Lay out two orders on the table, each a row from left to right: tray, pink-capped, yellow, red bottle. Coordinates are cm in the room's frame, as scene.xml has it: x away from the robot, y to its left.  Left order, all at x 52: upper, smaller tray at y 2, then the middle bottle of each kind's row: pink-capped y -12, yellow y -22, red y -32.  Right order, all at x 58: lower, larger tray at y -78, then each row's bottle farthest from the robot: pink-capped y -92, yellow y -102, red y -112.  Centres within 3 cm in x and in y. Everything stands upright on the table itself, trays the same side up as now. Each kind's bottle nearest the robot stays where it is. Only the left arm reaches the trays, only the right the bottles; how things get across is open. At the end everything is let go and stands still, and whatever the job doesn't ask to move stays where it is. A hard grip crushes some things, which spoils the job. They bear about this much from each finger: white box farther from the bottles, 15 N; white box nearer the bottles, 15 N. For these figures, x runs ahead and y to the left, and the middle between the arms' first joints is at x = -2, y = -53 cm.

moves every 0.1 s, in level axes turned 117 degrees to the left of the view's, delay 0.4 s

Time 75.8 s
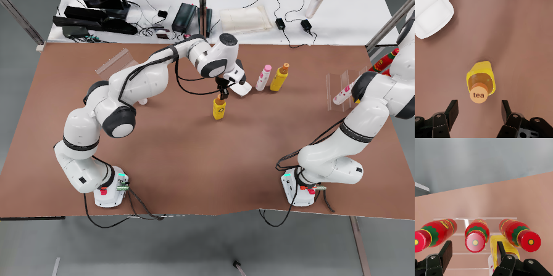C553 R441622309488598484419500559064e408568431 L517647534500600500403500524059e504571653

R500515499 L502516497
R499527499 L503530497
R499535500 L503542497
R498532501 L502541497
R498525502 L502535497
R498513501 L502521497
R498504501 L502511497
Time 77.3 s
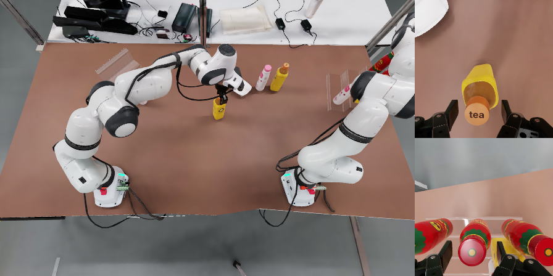C553 R441635309489598484419500558064e409567432 L517660534500600500403500525059e505573651

R498492500500500501465 L500496498500500500469
R498486499500500501465 L500490498500500500469
R498481499500500501465 L500485498500500500469
R498476499 L500479498
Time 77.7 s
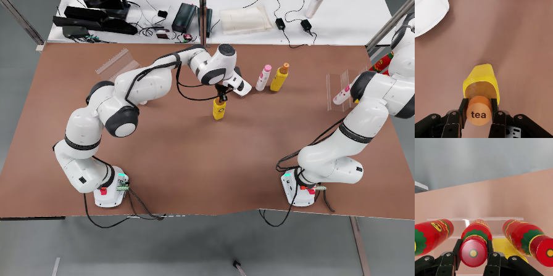C553 R441635309489598484419500559036e409567432 L517660534500600500403500524031e505573651

R498477499 L500479498
R499481498 L500479498
R498485498 L500481499
R498489497 L499482499
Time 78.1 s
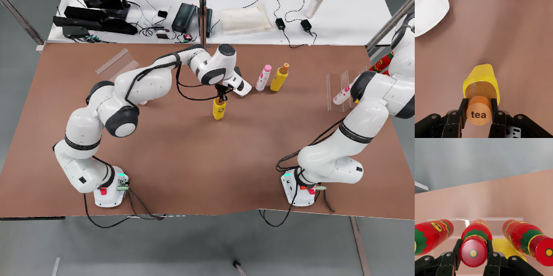C553 R441634309489598484419500559036e409567433 L517660534500600500403500524031e505573651

R498490497 L499485499
R498490497 L499490499
R499491496 L498495500
R499493495 L497499501
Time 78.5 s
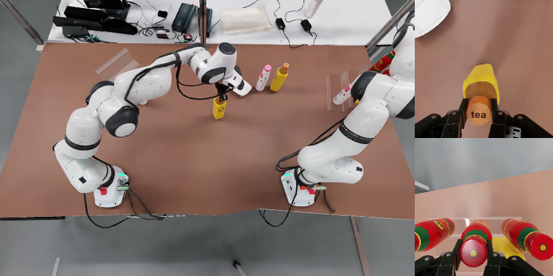C553 R441632309489598483419501559036e408566433 L518658533500600500403500524031e505573651

R499497495 L498501501
R499501495 L499501501
R500504496
R501504497
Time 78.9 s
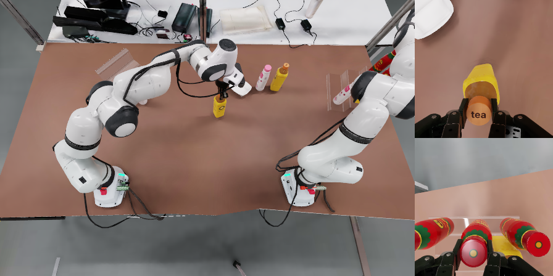C553 R441629310488598484419500559036e408566433 L518655533500600500403500524031e505573651

R501503498
hold
hold
R500498500
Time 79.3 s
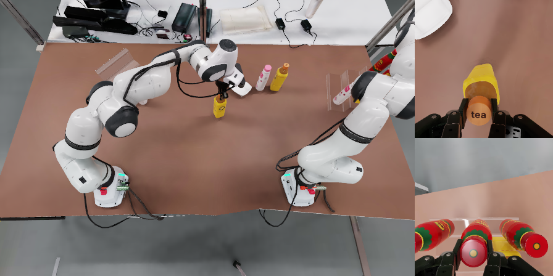C553 R441629309488598484419500559036e408567432 L517655533500600500403500524031e505573651

hold
hold
hold
hold
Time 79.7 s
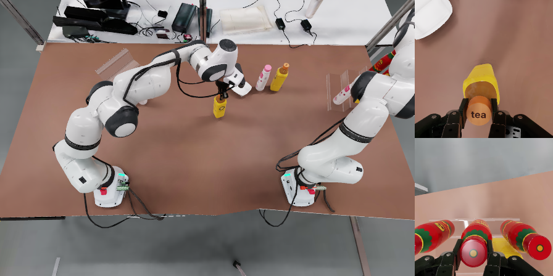C553 R441629308487598484419499559036e409567432 L517655533500600500403500524031e505573651

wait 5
R509500509 L503500503
R517500515 L506500506
R537500532 L513500514
R553499548 L520498521
R564499565 L529497531
R567499575 L535496539
R562501582 L538496545
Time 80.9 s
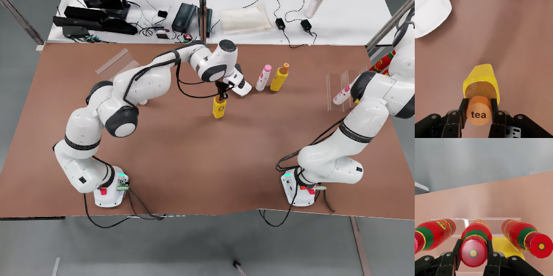C553 R443629309488598484419500558036e409567433 L518656534500600501403500524031e505572652

R555502585 L538496549
R545505588500500500490 L536496549
R539507589499498500490 L534496549
R533510592499496499490 L532496548498500503490
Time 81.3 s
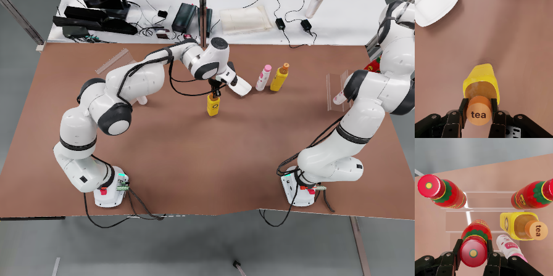C553 R464629325488598484419500558036e413564440 L527656541501600501403501525031e507567657

R529513594499495498490 L531496546498500503490
R523516597499494498490 L530496545497499503490
R519517598499493498490 L529495543497499504490
R514519599499493498490 L529495542497499504490
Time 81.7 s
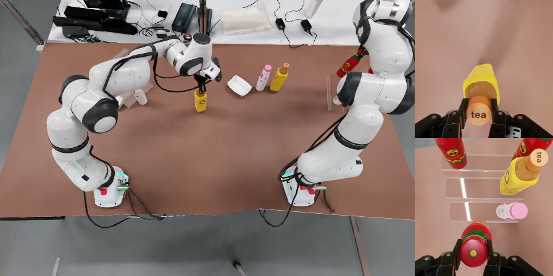C553 R483630352487598484418498557036e411557453 L542656557503600503403502525031e509559667

R511520599499492498490 L529494542496499504490
R507521598498491498490 L530494541496499504490
R505522598498491498490 L529494540496498504490
R503522597498491498490 L529493540496498504490
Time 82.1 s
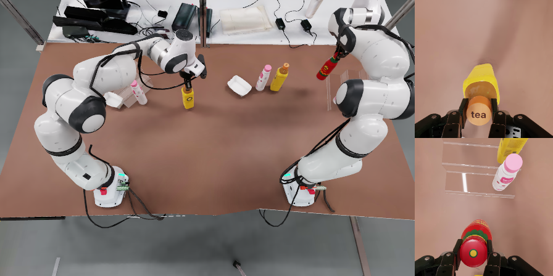C553 R493634380488598484414498551036e405551463 L554655571504600504403503526031e510554676

R502522597499490498490 L530493538496498504490
R501523596499490498490 L530493537495499504490
R500523594498490498490 L531493537495499503490
R500523593498490498490 L530494536495499503490
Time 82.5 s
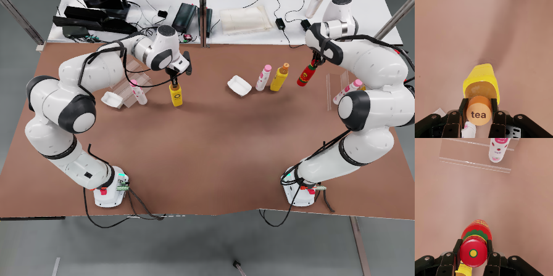C553 R498640410489598483409498542036e398548470 L566655585503600504403502526031e511550683

R501522593498490498490 L530494535495499503490
R502521593498491498490 L526494530495499503490
R503520592499491497490 L524494526495498503490
R505520592499491497490 L518499518495498503490
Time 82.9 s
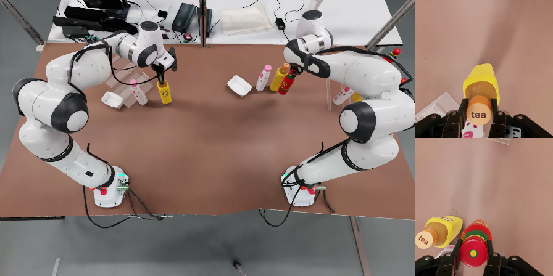C553 R500646435491598482406497533036e393546474 L577655597503600504403501526031e511549688

R507520591499492498490 L513504512495499502490
R510520591500493498490 L506510503495499502490
R515521592500493499490 L501514497495499502490
R521520592500494499490 L498512493495499502490
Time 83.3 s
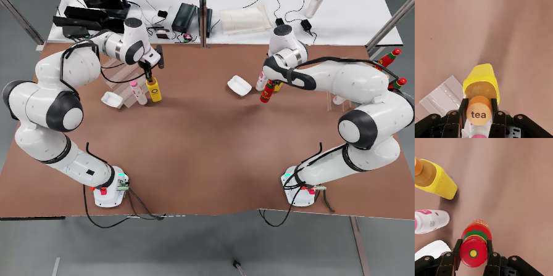C553 R503652465493598480403498523036e393546479 L587655609502600505403501526031e512547692

R526518593500494500490 L498509491495499502490
R531516592500495500490 L499505490495498502490
R533515590500496500490 L500501489495498503490
R530520574 L500501490496498503490
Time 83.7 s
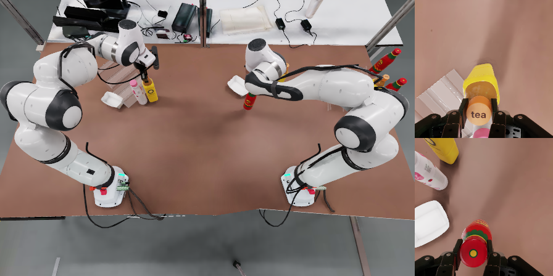C553 R505656496497598479401500513036e397547484 L590659614502600504403501526031e512547693

R526525560 L500501490496498503490
R518527535 L500501490496498503490
R511527517498502501490 L500501490496498503490
R506518505498502501490 L500501490496499502490
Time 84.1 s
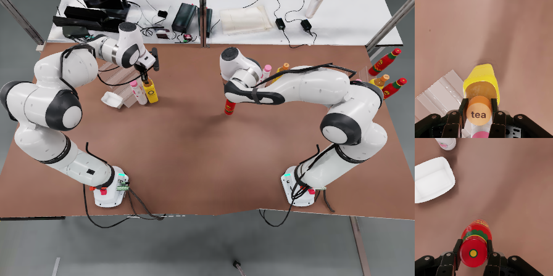C553 R511659521499598481400501507036e407551488 L590660614502600504403501526031e512547693

R503510502 L501501492
R502503502 L502501495
R502501501 L502501497
L502500498
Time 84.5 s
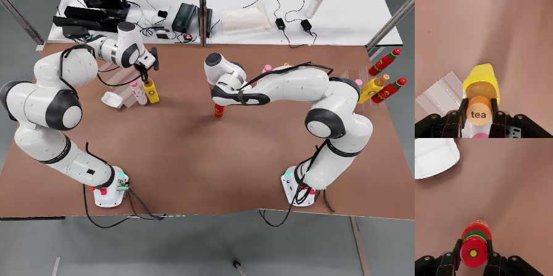C553 R516667533498598481400499507036e417556493 L589660612500600501403500525031e513547693

R500502501 L502500498
R500502501 L502500498
R499503502 L502500498
R499502502 L502500499
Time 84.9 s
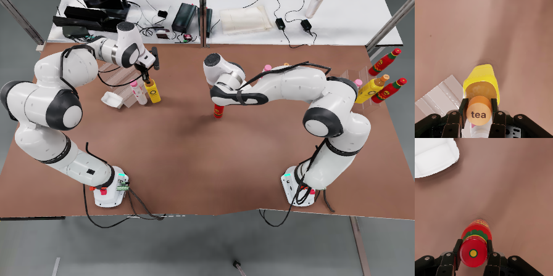C553 R517668533498598481400499507036e418557493 L589660611500600500403500525031e513547692

R499502501
hold
hold
R501499498
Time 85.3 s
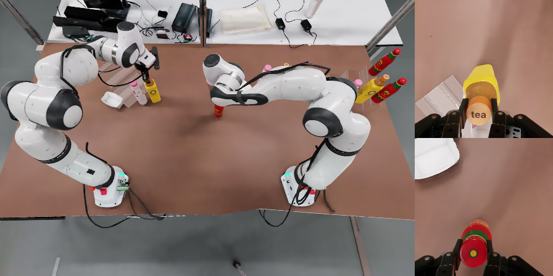C553 R517668533498598480400500508036e418557493 L590660611500600500403500525031e513548692

hold
hold
hold
hold
hold
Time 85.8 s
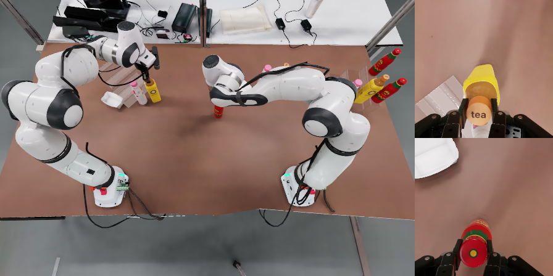C553 R517668533498598480400500508036e418557493 L590660611500600500403500525031e513548692

hold
R500501500500499500528 L500501501500500500528
R500501500500499500528 L500502501500500500528
R500491500500499500528 L499497501500500500528
R499481500500499500522 L499493501500500500521
R495467491499499501510 L498483501501500501513
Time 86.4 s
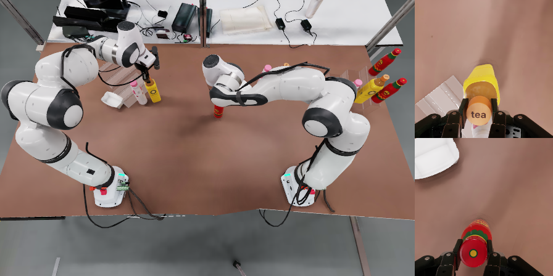C553 R517668533498598480400500508036e418557493 L590660611500600500403500525031e513548692

R492456482 L496475503501500501505
R485456458 L490470500501500501505
R479461437 L485469497
R472473419 L474474488
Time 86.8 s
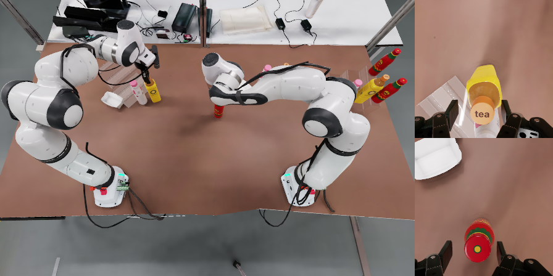C553 R518664533499598479400501508064e417556493 L591658610501600499403501525058e513548692

R466485409502500502500 L464480479
R461492408 L455489469
R459495411502500501500 L450496464502498501500
R461496415 L449502462502497501500
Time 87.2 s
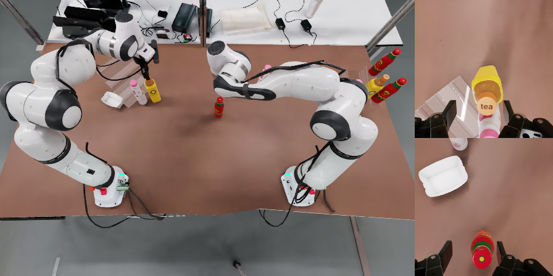C553 R518649518500597476400502507064e410552489 L591650608501600499403501526063e512547693

R463496417502500500500 L452506461502497501500
R465496417 L455509461503497501500
R467496416501499499500 L457511460503497501500
R469496415 L458512458503497501500
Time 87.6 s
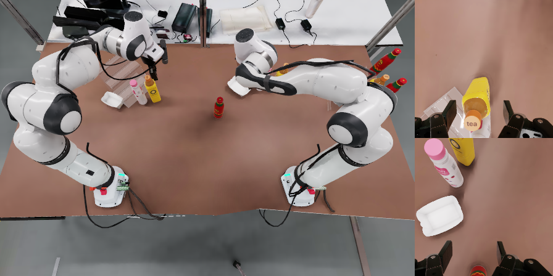C553 R512645492497596474400500508064e399548484 L580646598501600498404501527063e510547692

R469495414499498498500 L458512458503497500500
R470495414498498498500 L458511458503497500500
R471495414497498498500 L458511458503497500500
R471495415498498498500 L459510459503497499500
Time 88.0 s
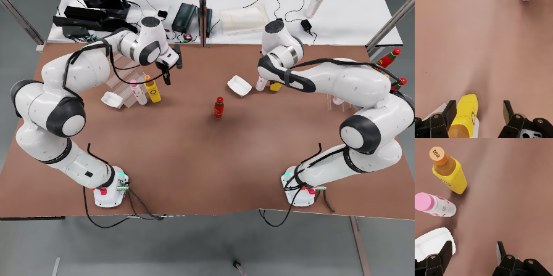C553 R504641465496596474400498509064e390545479 L566647586500600497404501527063e508548688

R472495416498497499500 L460510459503497499500
R473495416498497499500 L461510459504497499500
R475494416497498499500 L461510458504498498500
R477492415497498499500 L462511458504498498500
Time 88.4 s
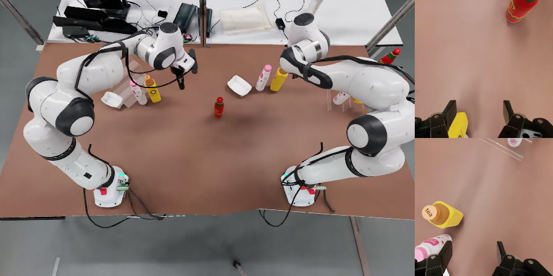C553 R497636436496596471400499510064e384545476 L553649572499600497404500527063e509551681

R479491414497498499500 L463511457504498497500
R482491412497498499500 L464511458504497496500
R484493410497498500500 L466511457504497496500
R486495408497498500500 L469511460503498495500
